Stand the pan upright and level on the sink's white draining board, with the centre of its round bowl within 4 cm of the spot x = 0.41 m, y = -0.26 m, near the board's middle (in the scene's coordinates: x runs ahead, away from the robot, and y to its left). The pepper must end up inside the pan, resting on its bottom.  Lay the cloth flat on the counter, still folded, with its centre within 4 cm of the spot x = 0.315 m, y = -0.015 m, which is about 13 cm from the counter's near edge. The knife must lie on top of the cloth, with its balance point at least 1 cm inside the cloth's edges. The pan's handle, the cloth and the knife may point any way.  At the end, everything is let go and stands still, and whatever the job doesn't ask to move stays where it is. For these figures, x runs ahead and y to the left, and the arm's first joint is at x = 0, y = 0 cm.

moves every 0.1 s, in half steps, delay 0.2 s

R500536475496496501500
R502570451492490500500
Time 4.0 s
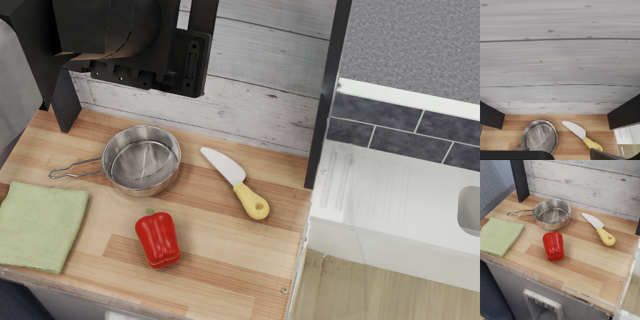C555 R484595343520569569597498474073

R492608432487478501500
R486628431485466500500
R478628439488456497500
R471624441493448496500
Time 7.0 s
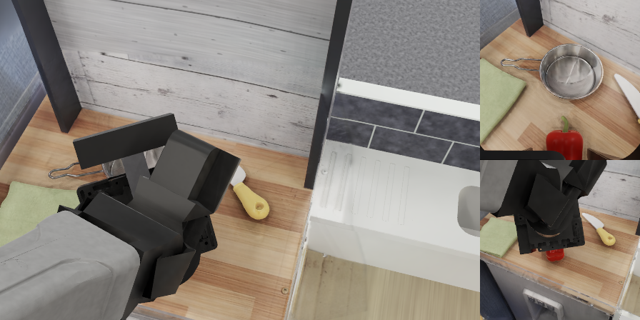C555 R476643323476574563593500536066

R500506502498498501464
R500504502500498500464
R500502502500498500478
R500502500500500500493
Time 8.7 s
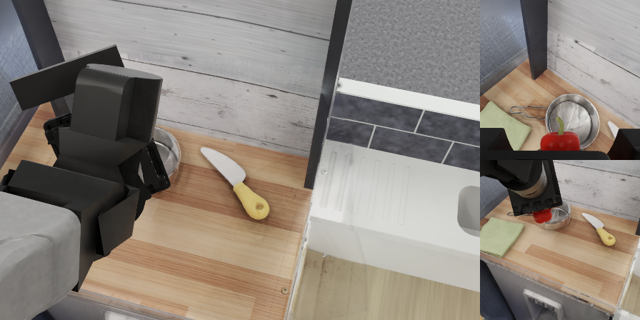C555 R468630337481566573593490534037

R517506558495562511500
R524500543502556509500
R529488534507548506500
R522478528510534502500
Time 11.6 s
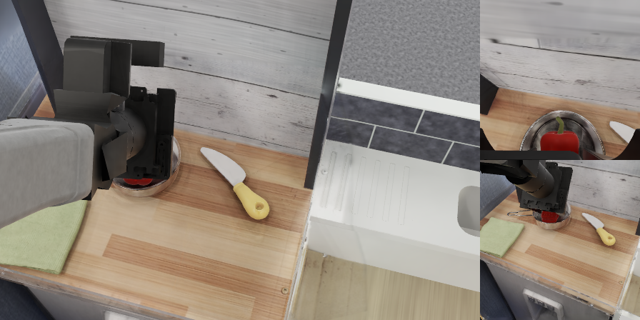C555 R471644351507574567600498492055

R500510490
R502468500508500500500
R502430507519500499500
R510394511528502497500
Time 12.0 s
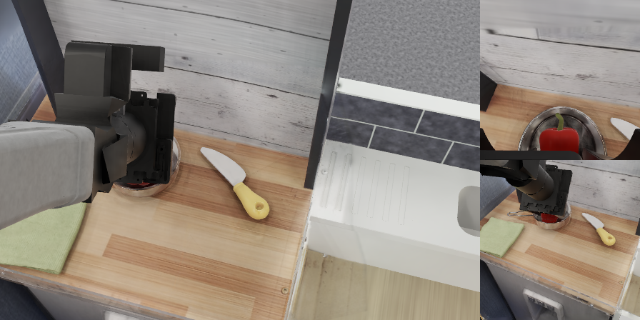C555 R471645350507575566600498492055

R516370518534504496500
R541398510526512502500
R564424508517520506500
R573474506507524514473
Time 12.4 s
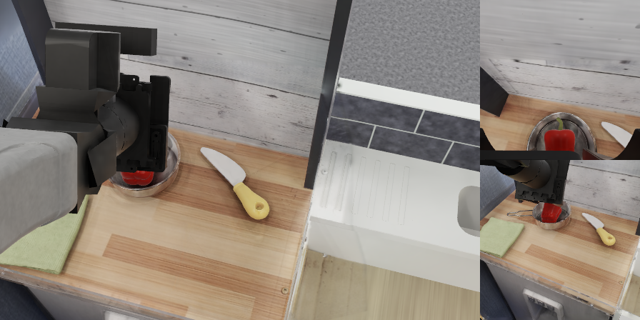C555 R471634350508568573600498491055

R560506507501522521473
R529508517505512522487
R503494530512504517508
R492474531516498510500
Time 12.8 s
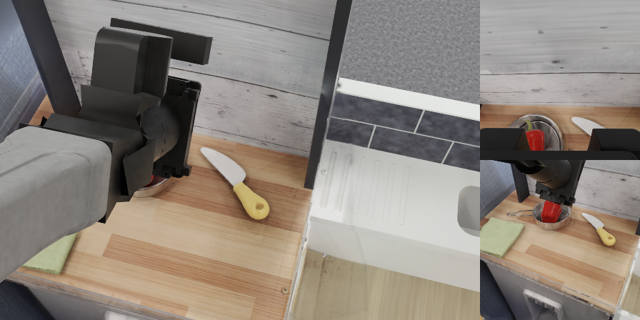C555 R483634347515570570597503476024

R492476523511496507500
R496482516507498506500
R499482514507498504500
R500480515507498504500
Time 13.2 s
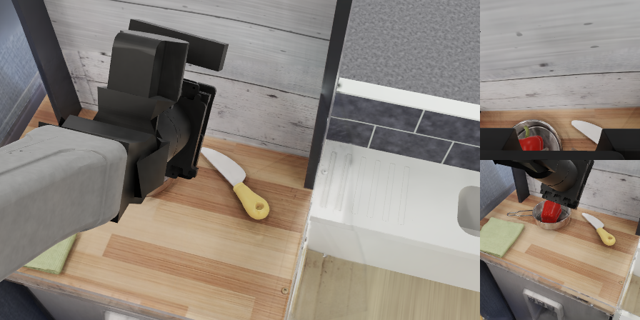C555 R484635349513568572596509474027

R500480515508498502500
R500480515506498501500
R503482513506500500500
R503484511
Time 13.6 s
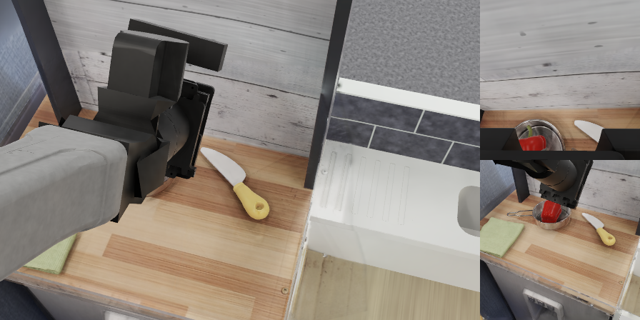C555 R483634349511568572596510475027

R503492505
R501494502
R501494502
R501496502
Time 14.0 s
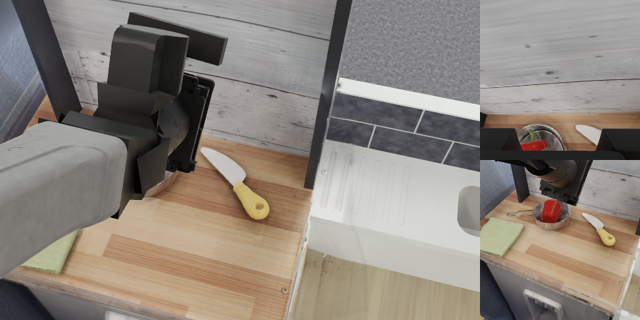C555 R483633351511567574596511476027

R501496502
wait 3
R499528496493500502500
R498558491484500504500
R497582489480500507500
R496590484478500507500
R495572486483500504500
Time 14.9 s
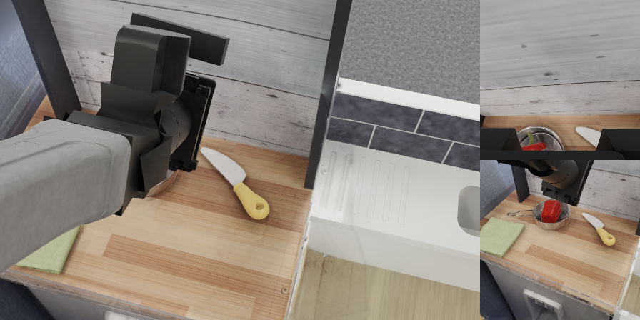C555 R483636352511568572596511476027

R495562486484500504500
R497546487489500503500
R497534489493500502500
R497524489496500501473
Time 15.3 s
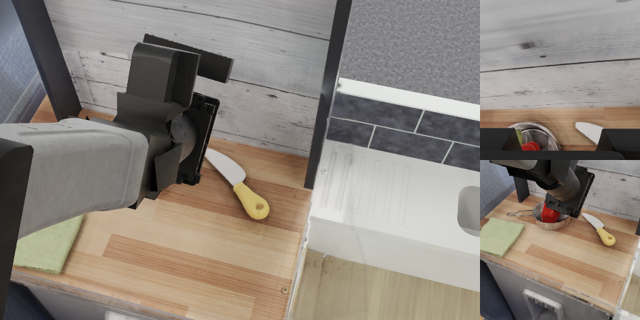C555 R483645352509573568596511475027

R496524484493500502473
R495528480491500502488
R495528480489498501500
R495528480489498501500
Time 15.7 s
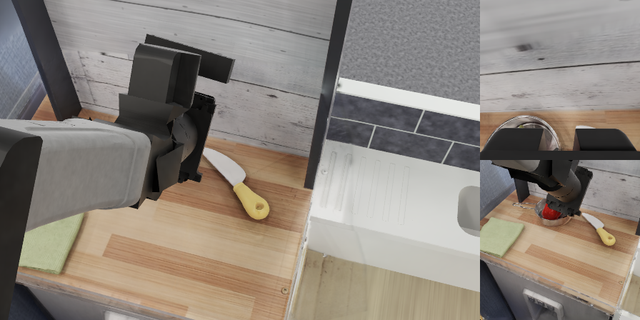C555 R483645353510572569596512475003

R495528480489498501500
R500480498502500499497
R509432515514500495497
R521402505516502494497
R538376503520506493497
R567388478521506491498
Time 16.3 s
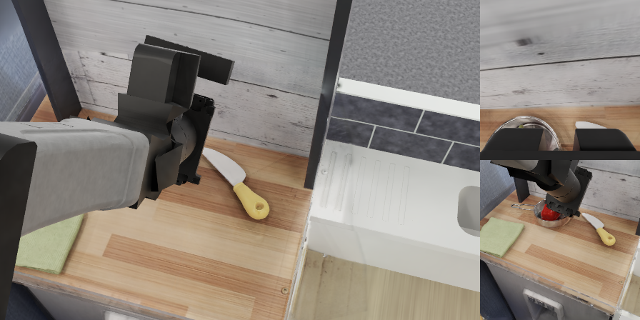C555 R483644351509573567596512474003

R587414449515504491498
R594456420505500495498
R588482411501492496498
R592490422501484496498
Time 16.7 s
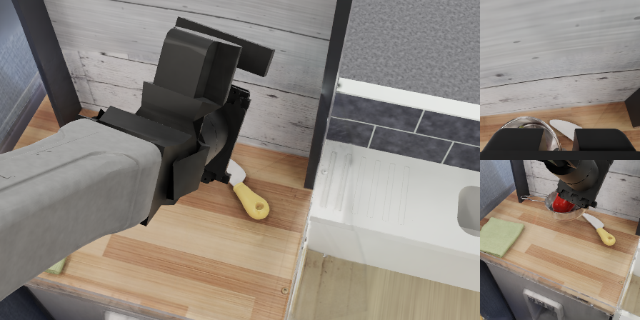C555 R496632344516570569594511466003

R597490432501476496498
R609484453506472493498
R623472471511468490498
R628466493514466487498
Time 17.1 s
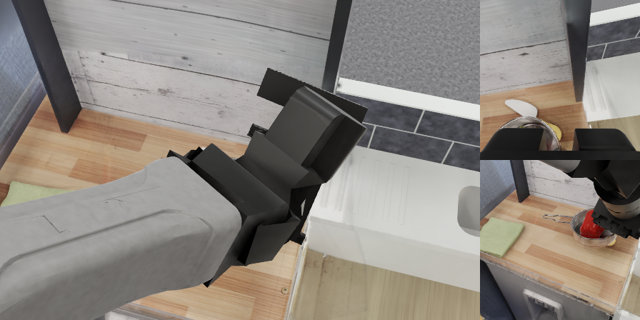C555 R514634327515575565592513464003

R630468508513464483498
R631472530513464481498
R629474545511466482498
R619476567510470484498
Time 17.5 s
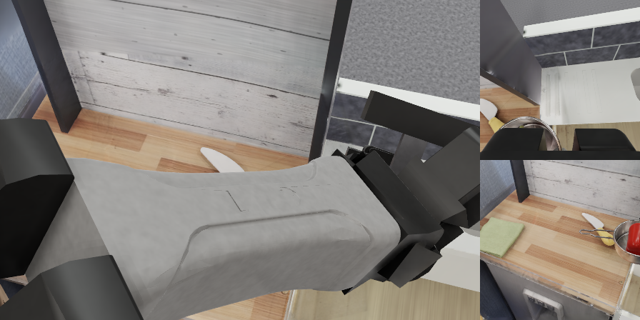C555 R535633323509574567595513473003

R610478581510474484498
R592486585509480488498
R577496581506484491498
R555508567505486495498
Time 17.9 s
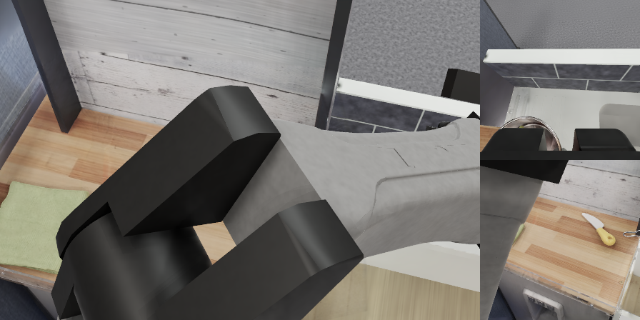C555 R555634332504572569598509485003

R544514554503490497498
R521510530502492500498
R504502516501494502498
R497492512
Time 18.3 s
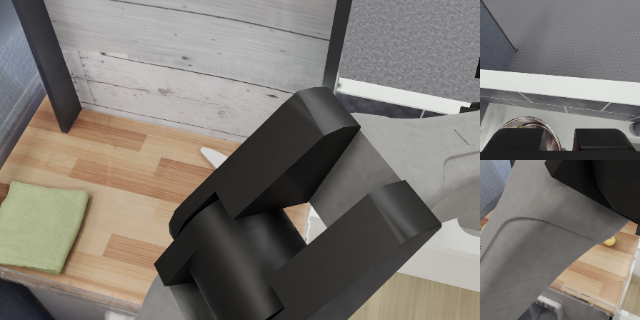C555 R565638340501572569599509489003

R500484515505496497498
R502484515505496497498
R502484515505496497498
R502484515505496497498
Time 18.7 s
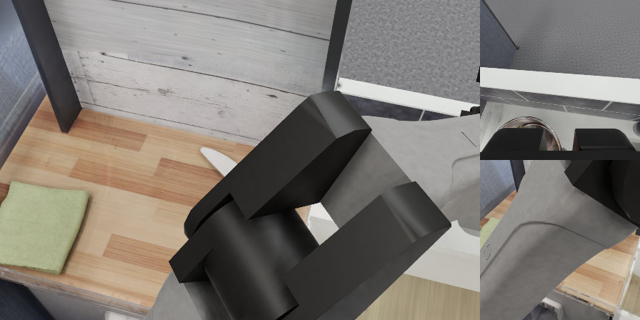C555 R565640340499573568599511489003

R502484515505496497498
R501488513503496497498
R498494510
R497498505
hold
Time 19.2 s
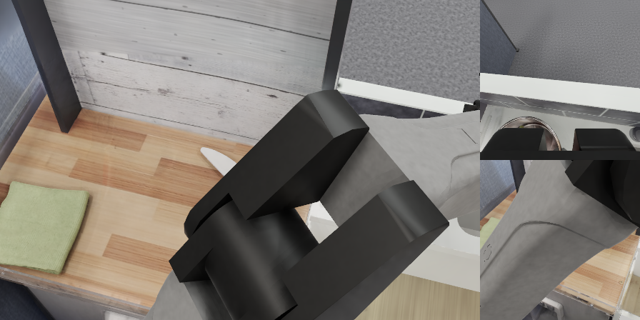C555 R565638341500572570599510490003

hold
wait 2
R497528495497500505498
R491556494495500511498
R491566494493500511498
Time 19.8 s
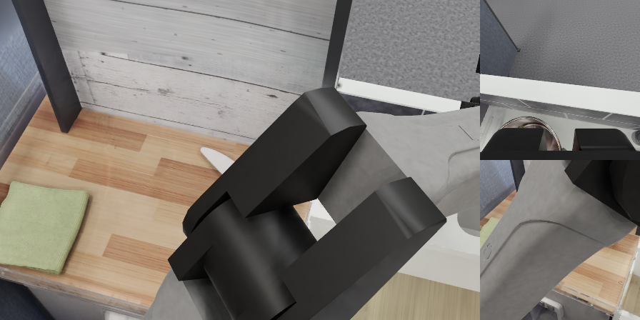C555 R565638342499572570599510491003

R493562494494500509498
R497538495
R501522496
R499524496498502501518
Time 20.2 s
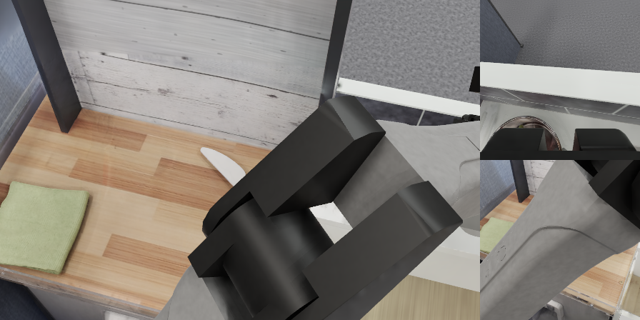C555 R564645342495573568599515492003

R499522496498502501518
R497524495498502501515
R496520493
R494520492
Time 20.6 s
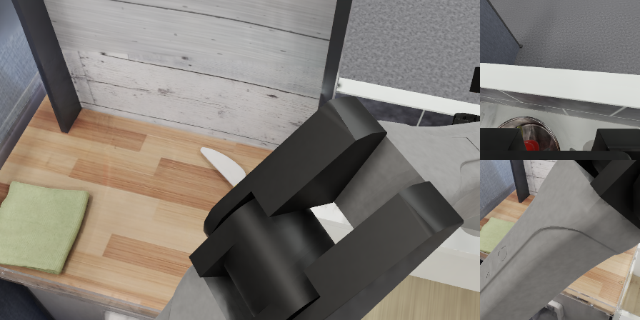C555 R565645342496573568599514492023

R492520490497500505500
R494516492
R498510493
R503470497501502494500
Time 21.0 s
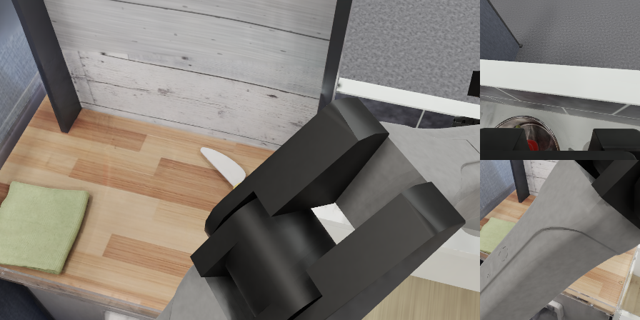C555 R564647342495573568599514492020

R506430500505502489500
R504396499508502484500
R506362500509500480500
R484362488509498480500
R462380478508496484500
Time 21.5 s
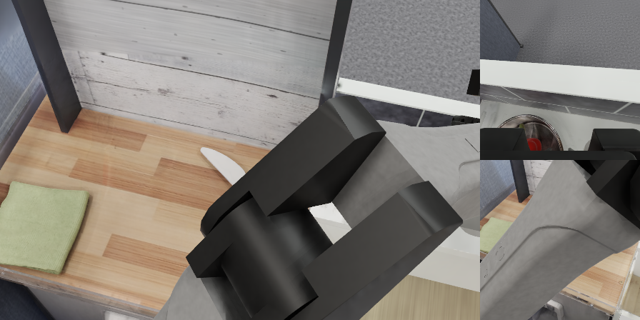C555 R563644341495573568599514492020

R423412462508488484517
R395438451508478485517
R380454452511470480506
R383454458516464475500
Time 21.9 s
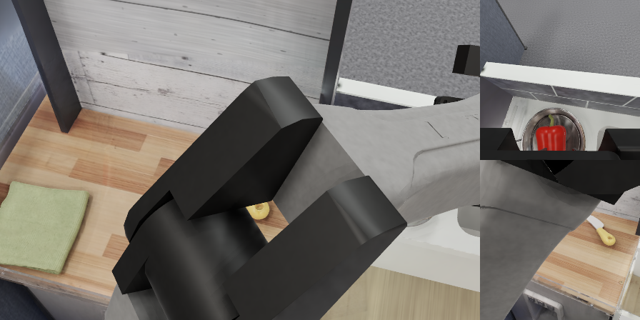C555 R553633336496572569599511494035

R383452473522458470500
R384452486524454469500
R381454505524450469500
R380458520526450471500
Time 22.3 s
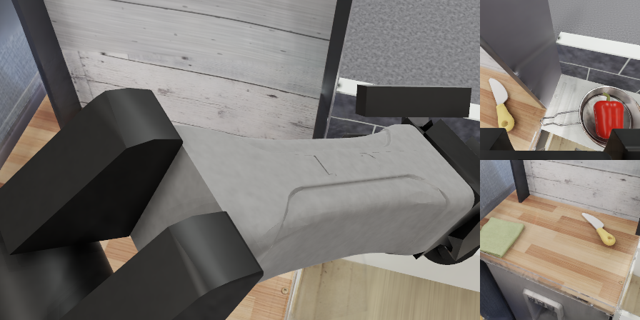C555 R531632326488571570599507511035

R389460538525454473500
R399464549524458477500
R425476551519468482500
R443490546516476487500
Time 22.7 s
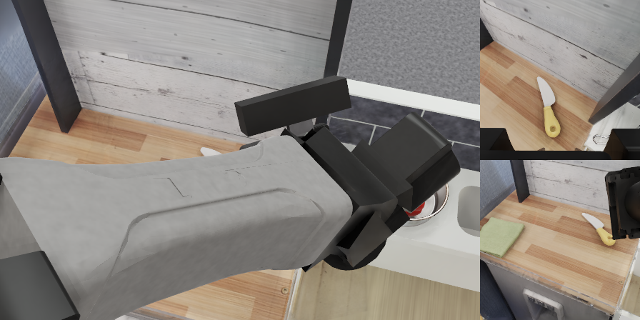C555 R510630328477566572593495535035

R469516535510486492500
R478538530507490498500
R497526528507496496500
R508504527510498494500
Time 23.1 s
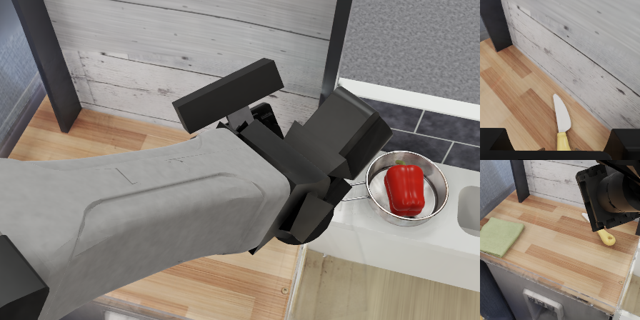C555 R501633336472563573587485547035

R511482521510500492500
R507478514507500496500
R502482509
R502482509
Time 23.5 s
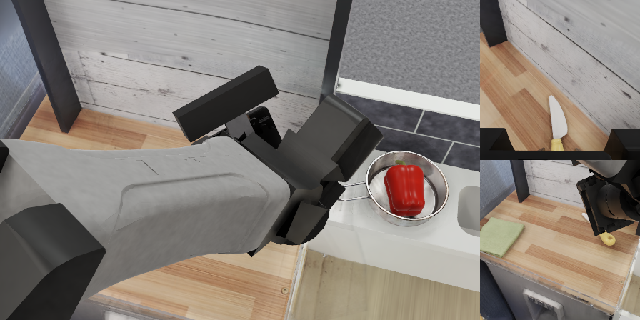C555 R502637338472561574586481548035

R502482509
R502482509
R502482509
R502482509
R502482509505500497500
R504484507505500497500
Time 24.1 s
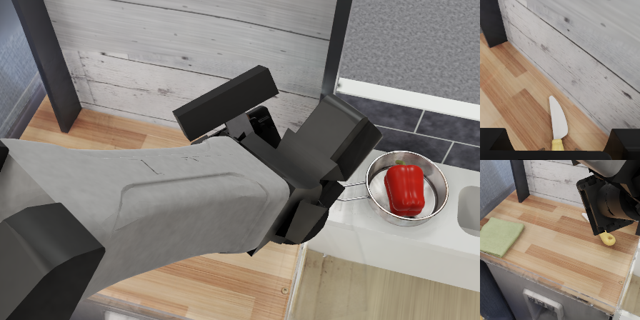C555 R502637338472561574586482548035

R504484507505500497500
R506484508505500495500
R505488505
R503494503
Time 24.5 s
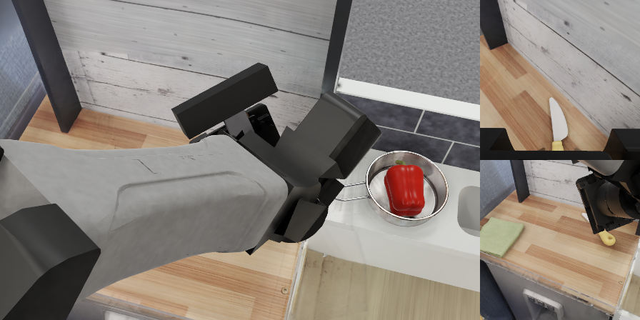C555 R502636339472561574586482548035

hold
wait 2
R497528497495500505500
R495552495489500510500
R492572490486498515500
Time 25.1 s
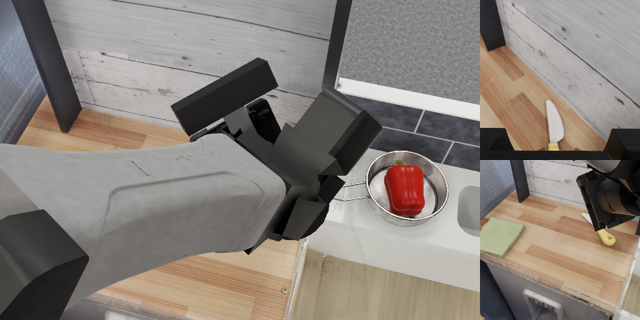C555 R502634340473560575586479547035

R488582489484498517500
R492566492489498512500
R496552493492498508500
R496540493493498504500
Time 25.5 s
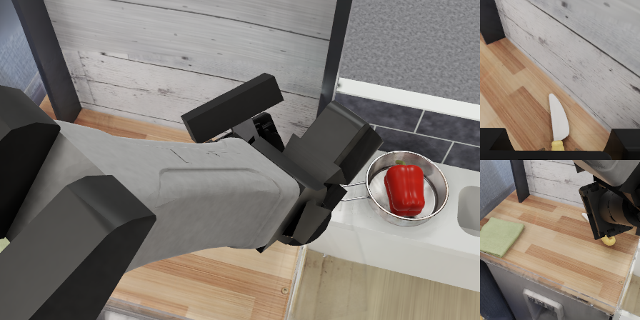C555 R502642340470562572586486548035

R496532493495498505500
R498524493495498503473
R496522493495498503473
R496522493497498503487
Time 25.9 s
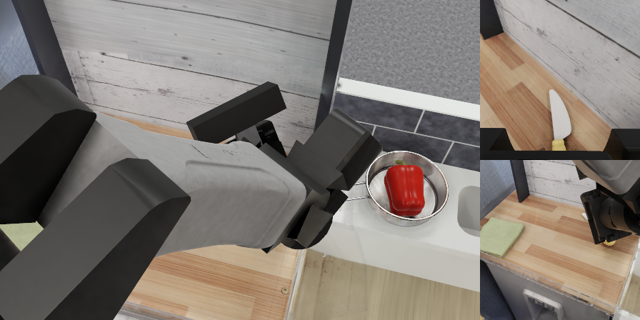C555 R502645340468562572587488549029

R496522493497498503494
R496522493495498503494
R496520491495498503494
R503484497501500494490
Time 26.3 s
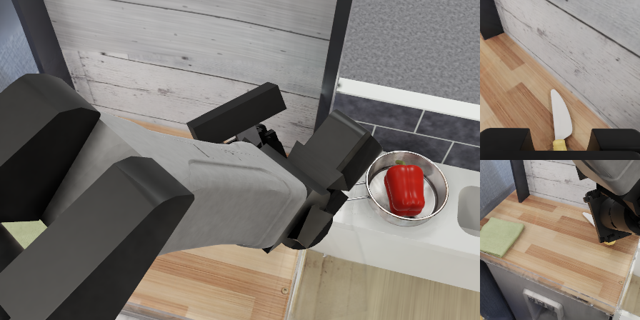C555 R502645340468562572586488549015

R509446504507500487490
R483434494507500489490
R462424488509500488490
R417440477507504496490
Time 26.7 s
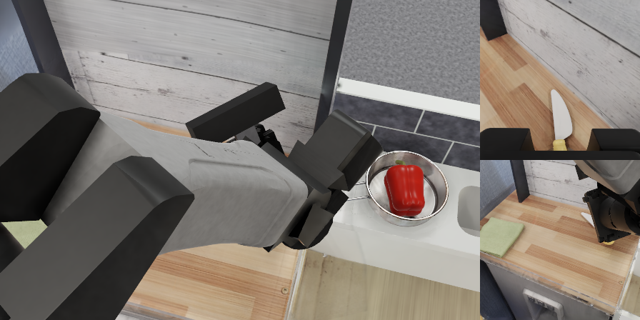C555 R501644340467562572586488550015

R378472461499510506490
R360494459494518515490
R363498462491524518490
R370498466491530520490
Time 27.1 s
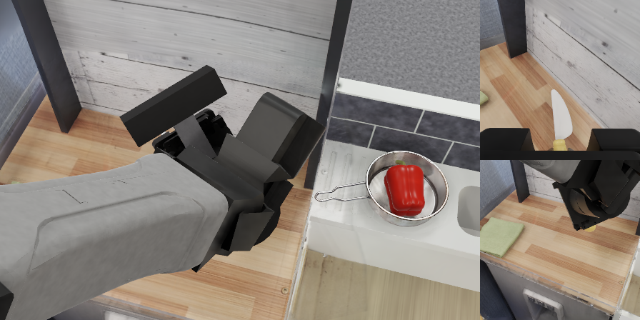C555 R487635338468559574583480551015

R376500467490536522490
R383502467490540522490
R391506467490546524490
R411508470490550522490
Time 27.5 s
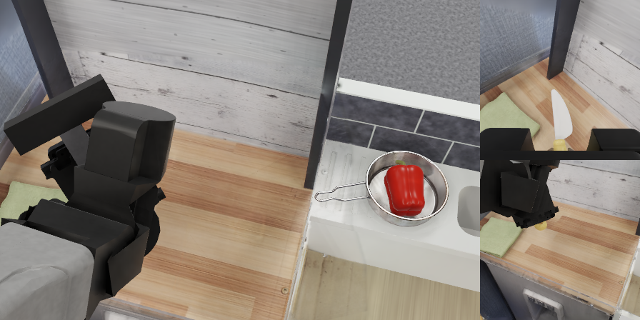C555 R462633334467557575586485549015

R428512474491556520490
R455522481490558516490
R475530484489558512490
R503522495495558511490
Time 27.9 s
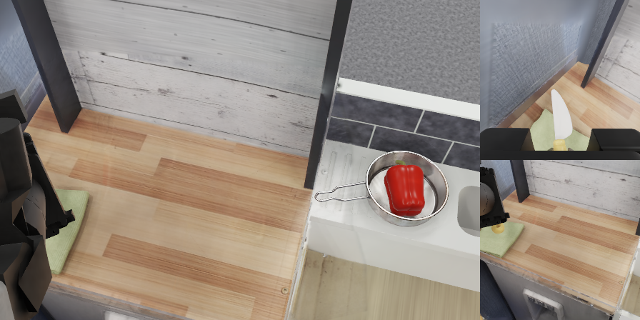C555 R442634329471558576592494539015

R520508503503554511490
R525498506506542508490
R521502499503528505490
R514506495501516502490
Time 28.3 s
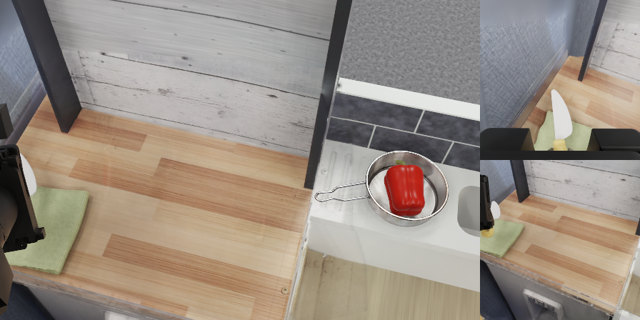C555 R439636329486559579598499518015

R510504494501510502490
R506506493501506502490
R504506493
R501504494
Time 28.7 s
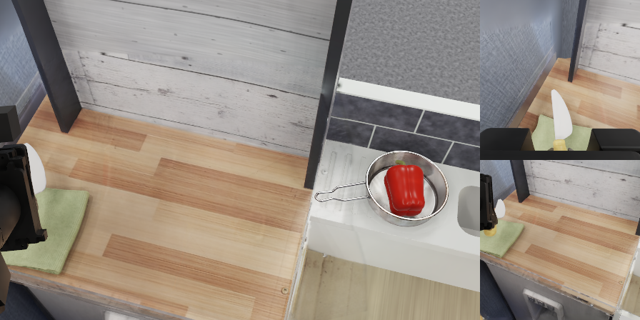C555 R441636330492559581599499511015

hold
R500494500
R500496500
hold
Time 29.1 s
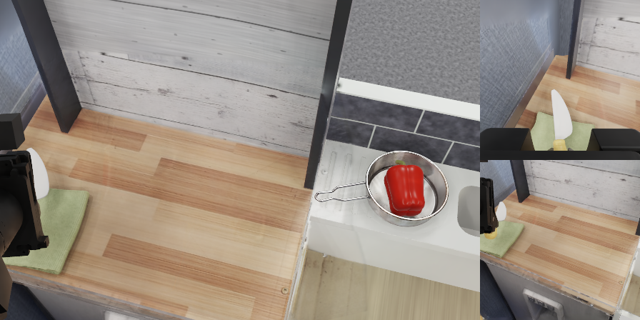C555 R442637329493558581600500509015

hold
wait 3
R500518498492500498490
R501534496487500495490
R501540496485500494490
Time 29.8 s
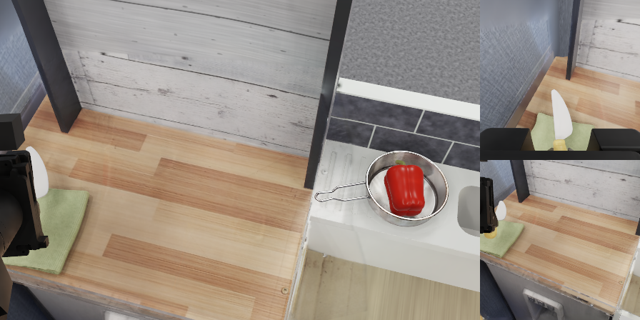C555 R442636329493558581600500509015

R500532500487500495490
R500516502492500498490
R499506506
R499500506498500500540
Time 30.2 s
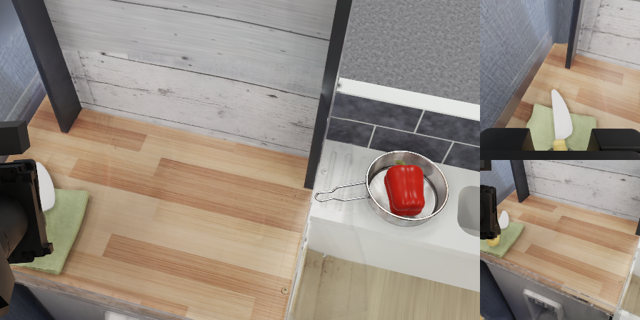C555 R442642328495564577600498509015

R499500506498500500540
R497500505498500500538
R497498505500500500517
R496494507
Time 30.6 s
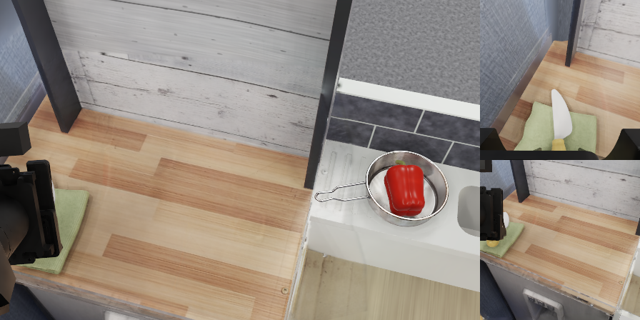C555 R442643328495565576600497509052

R496492507
R496492507
R503490530491504502500
R509490548479508501500
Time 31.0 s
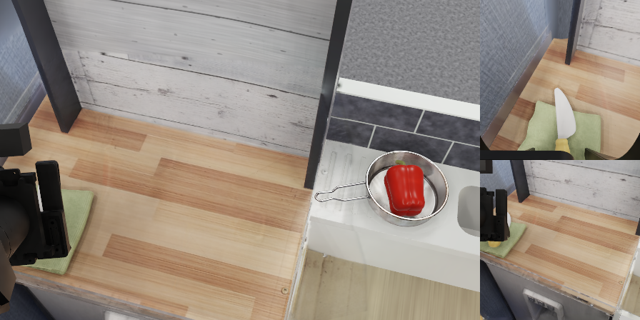C555 R442644328495565576600497509060

R513508538468506502500
R515524516462504503500
R534534494464502503500
R552528488472502503500
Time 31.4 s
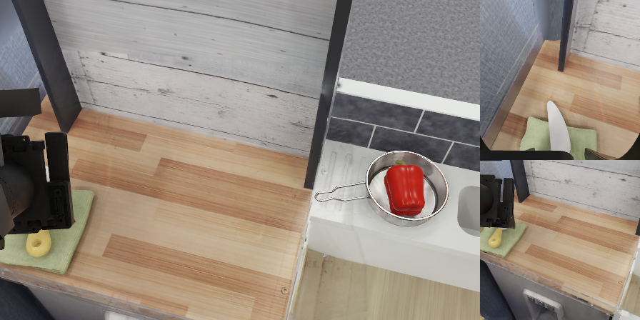C555 R444644334500574567600496504060

R584522486481502501500
R601522482484500500500
R617520484484496498500
R621520487484492496500
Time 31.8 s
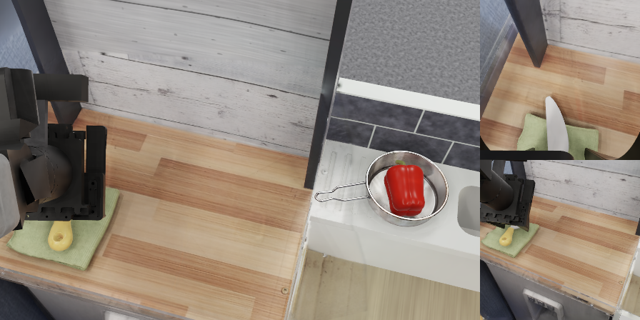C555 R454645336501581558600500498060

R610518490486484497500
R597520489486480497500
R580520487488478499500
R567520486488478499500
